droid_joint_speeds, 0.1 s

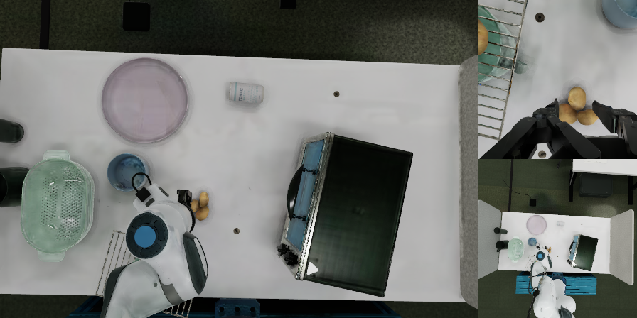R joints 22 12 -1 -151 -2 161 -66, 384 149 69, -2 -1 -100, 100 -1 -2, 53. Camera 504 28 935, 4 -2 -100, 2 -100 3

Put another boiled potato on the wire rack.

[0.00, 0.02, 0.00, 0.01, 0.00, 0.01, 0.00, 0.35]
